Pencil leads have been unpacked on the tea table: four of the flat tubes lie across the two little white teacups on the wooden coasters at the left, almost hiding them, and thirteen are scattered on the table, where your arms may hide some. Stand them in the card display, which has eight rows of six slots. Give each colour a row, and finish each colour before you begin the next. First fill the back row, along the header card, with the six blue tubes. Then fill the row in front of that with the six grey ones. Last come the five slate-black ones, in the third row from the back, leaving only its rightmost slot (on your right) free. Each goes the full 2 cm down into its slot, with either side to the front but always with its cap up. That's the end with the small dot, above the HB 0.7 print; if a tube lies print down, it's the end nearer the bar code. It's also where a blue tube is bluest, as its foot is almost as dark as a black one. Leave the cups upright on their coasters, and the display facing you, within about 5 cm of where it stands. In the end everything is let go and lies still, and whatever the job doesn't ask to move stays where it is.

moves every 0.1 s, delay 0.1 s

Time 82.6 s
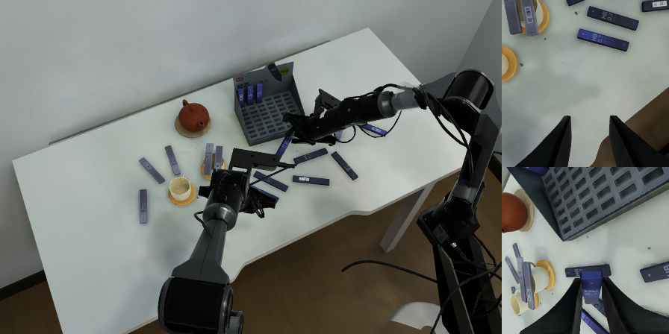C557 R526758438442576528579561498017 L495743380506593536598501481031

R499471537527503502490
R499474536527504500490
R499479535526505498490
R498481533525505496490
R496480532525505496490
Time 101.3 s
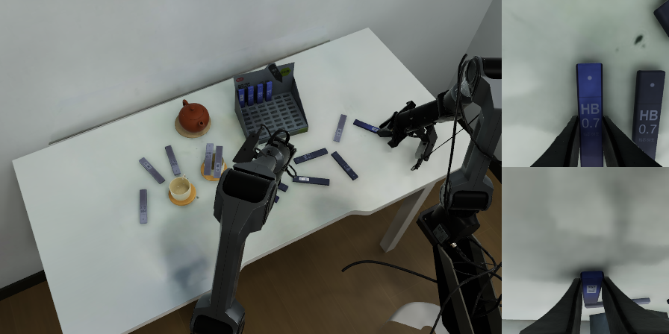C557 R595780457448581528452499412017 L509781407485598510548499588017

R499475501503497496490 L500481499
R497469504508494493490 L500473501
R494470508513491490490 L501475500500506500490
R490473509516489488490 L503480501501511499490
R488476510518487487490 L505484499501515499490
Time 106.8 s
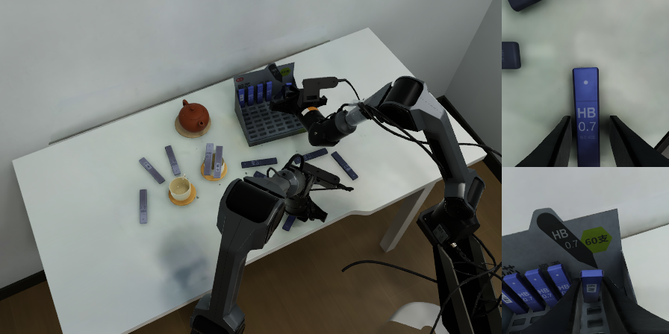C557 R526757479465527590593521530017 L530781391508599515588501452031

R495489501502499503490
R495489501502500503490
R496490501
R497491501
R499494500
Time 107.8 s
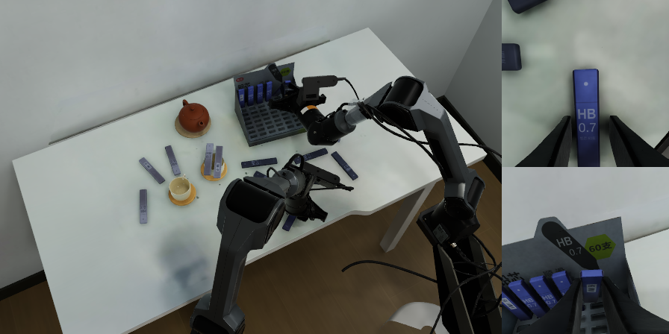C557 R526755479465525590593522530017 L530781392508598516588501452031

hold
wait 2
R499505501500500499490
R498509502499500498490
R499512501
R499516500498499497490
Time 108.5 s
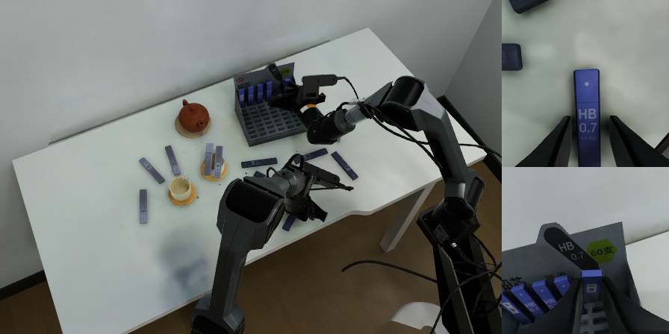C557 R525754480465524590593523530017 L530781392508598516588501452031

R501517498498499496490
R501515497498499497490
R501513495498499497490
R501511494498498497490
R501511493498498497490
R502511492498498497490
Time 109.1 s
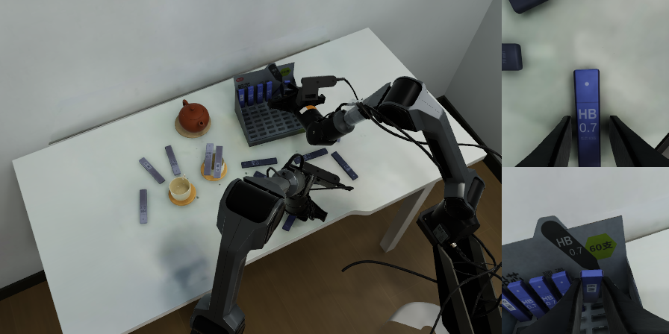C557 R525755480465525590593522530017 L530781392508598516588501452031

R502509491498498497490
R503508491498498497490
R504506494499499497490
R506506497
R507506499
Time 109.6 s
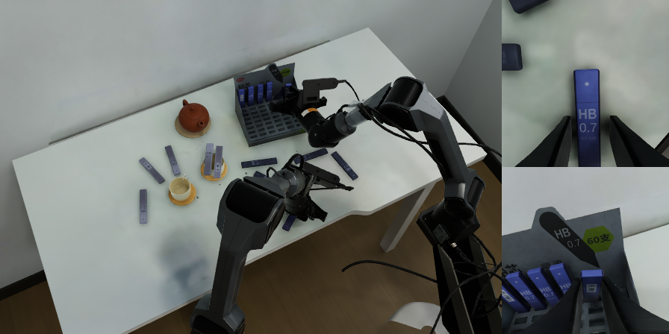C557 R526757478465527590593521530017 L530781392508598516588501452031

R507506501499500498490
R506509500497500496490
R508513500496500495490
R506512500495500493490
R503512500494499492490
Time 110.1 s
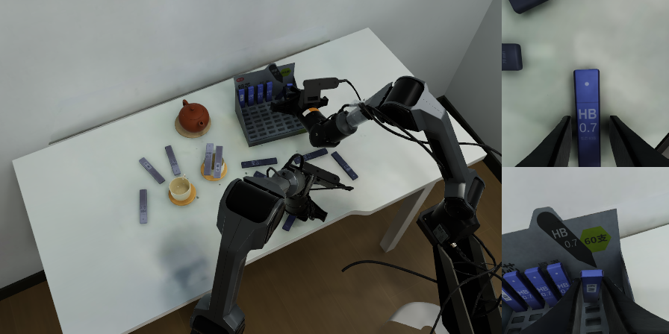C557 R527757478465527590593520530017 L530781392508598516588501452031

R501512500493499492490
R500512500492498492490
R500512500492498492490
R499512500492497492490
R499509501493498494490
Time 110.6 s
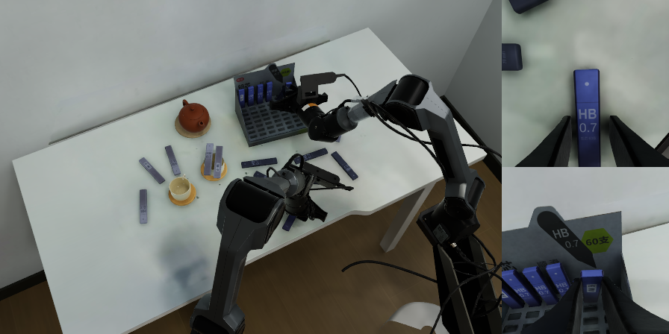C557 R527756479467534588594514530017 L530781392508598516588501452031

R499507503494498496490
R500507502495499497490
R501508500496499498490
R501508499497499498490
R501508499497499498490
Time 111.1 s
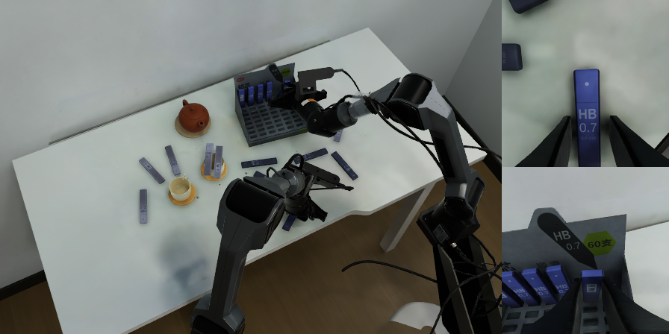C557 R526756480467538586594513530017 L530781392508598516588501452031

R501508499497499498490
R501508499497499498490
R501508499
R501507499
R501507499
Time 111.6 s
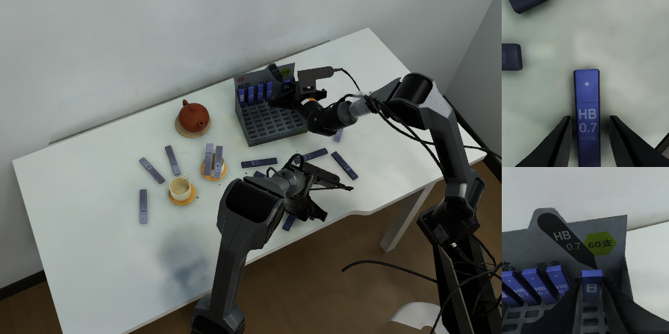C557 R526756480467539586594513531017 L530781392508598516588501452031

R501506499
R501506499
R501506498
R501506498
R501505499
R501505499
R501505499
R501504499
R501504499
R501503499
R501503499
R501503499
R501503499
R501503499
R501503499
R501502500
R500502499
R501502499
R501502500
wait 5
R500498500
R500494500
R500490499
R500486500
R499484500
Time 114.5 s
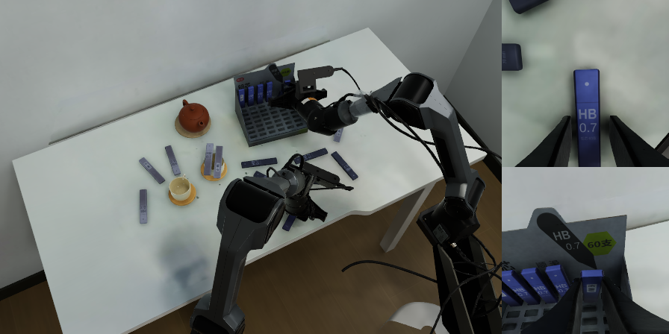C557 R526756480467540585594512531017 L530781392508598516588501452031

R498482500
R495481499506500506490
R493482497510501510490
R493484497512502513490
R493486498513502513490
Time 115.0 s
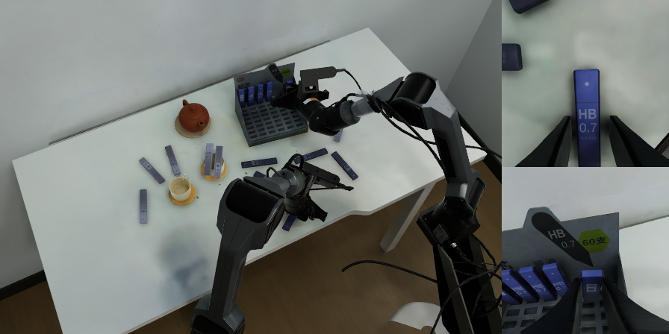C557 R528756479467539586595515529017 L530781392508598516588501452031

R491487498512500511490
R491488498509499508490
R491488499507499505490
R490487499505498504490
R490487499505498503490
